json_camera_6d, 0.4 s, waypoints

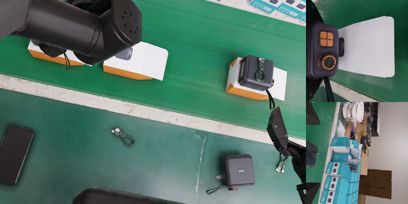R 332 -1 661, -9 -89 45, 99 -4 13, 108. L -279 -187 759, -77 -2 64, -22 95 -24, 89. Camera 845, 15 -21 -97
{"right": {"position": [0.332, -0.001, 0.661], "rotation": [0.096, -0.455, -0.885, 0.991, -0.039, 0.127], "gripper": 0.108}, "left": {"position": [-0.279, -0.187, 0.759], "rotation": [0.599, 0.325, 0.731, -0.220, 0.946, -0.239], "gripper": 0.089}}

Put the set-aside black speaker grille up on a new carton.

{"right": {"position": [0.332, -0.001, 0.661], "rotation": [0.096, -0.455, -0.885, 0.991, -0.039, 0.127], "gripper": 0.108}, "left": {"position": [-0.288, -0.190, 0.777], "rotation": [0.585, 0.307, 0.750, -0.202, 0.952, -0.232], "gripper": 0.074}}
